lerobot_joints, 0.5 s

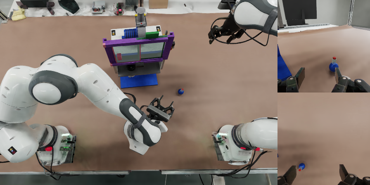R joints 6 -17 9 -129 3 113 15, 444 -388 331, 0 0 -100, 2 -100 0, 84. L joints -44 50 -47 -120 135 91 -142, 207 -145 109, 80 -54 -26, -55 -83 3, 62. Camera -51 23 935, 35 0 -94, 0 -100 -1
{"right_j1.pos": 6.4, "right_j2.pos": -17.4, "right_j3.pos": 9.3, "right_j4.pos": -129.5, "right_j5.pos": 3.1, "right_j6.pos": 113.0, "right_j7.pos": 14.6, "right_grip.pos": 97, "left_j1.pos": -44.4, "left_j2.pos": 50.3, "left_j3.pos": -46.9, "left_j4.pos": -119.5, "left_j5.pos": 135.1, "left_j6.pos": 91.4, "left_j7.pos": -142.0, "left_grip.pos": 72}

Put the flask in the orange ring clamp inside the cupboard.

{"right_j1.pos": 6.4, "right_j2.pos": -17.4, "right_j3.pos": 9.3, "right_j4.pos": -129.4, "right_j5.pos": 3.1, "right_j6.pos": 113.0, "right_j7.pos": 14.6, "right_grip.pos": 97, "left_j1.pos": -47.4, "left_j2.pos": 60.0, "left_j3.pos": -41.6, "left_j4.pos": -108.3, "left_j5.pos": 144.3, "left_j6.pos": 97.5, "left_j7.pos": -138.6, "left_grip.pos": 71}
